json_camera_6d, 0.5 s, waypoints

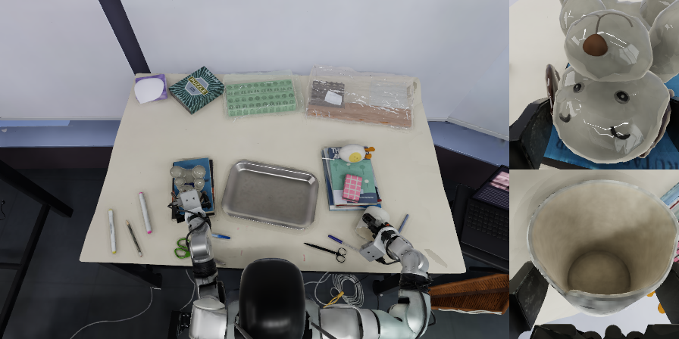R 373 171 1037, -8 -22 97, -74 -64 -21, 76. L -209 95 1072, -32 -50 80, 94 -28 20, 80. Camera 1052, -2 -45 -89
{"right": {"position": [0.373, 0.171, 1.037], "rotation": [-0.668, 0.736, 0.113, -0.740, -0.640, -0.206], "gripper": 0.076}, "left": {"position": [-0.209, 0.095, 1.072], "rotation": [-0.122, -0.819, -0.561, 0.941, -0.275, 0.197], "gripper": 0.080}}

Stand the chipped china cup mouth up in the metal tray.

{"right": {"position": [0.372, 0.160, 1.015], "rotation": [-0.667, 0.736, 0.115, -0.741, -0.640, -0.204], "gripper": 0.035}, "left": {"position": [-0.200, 0.092, 1.024], "rotation": [0.003, -0.729, -0.684, 0.956, -0.199, 0.216], "gripper": 0.081}}
